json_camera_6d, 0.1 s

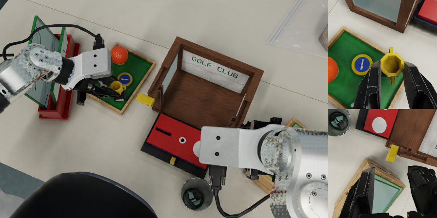R 128 58 502, -10 7 99, 8 -99 8, 39. L -104 -45 680, 72 22 66, 5 93 -37, 24. Camera 681, 0 -36 -93
{"right": {"position": [0.128, 0.058, 0.502], "rotation": [-0.992, -0.085, -0.092, 0.078, -0.994, 0.079], "gripper": 0.039}, "left": {"position": [-0.104, -0.045, 0.680], "rotation": [0.695, -0.298, -0.655, 0.053, 0.929, -0.366], "gripper": 0.024}}

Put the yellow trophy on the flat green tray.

{"right": {"position": [0.144, 0.062, 0.500], "rotation": [-0.888, -0.428, -0.164, 0.401, -0.899, 0.175], "gripper": 0.040}, "left": {"position": [-0.107, -0.042, 0.688], "rotation": [0.703, -0.295, -0.648, 0.054, 0.930, -0.364], "gripper": 0.013}}
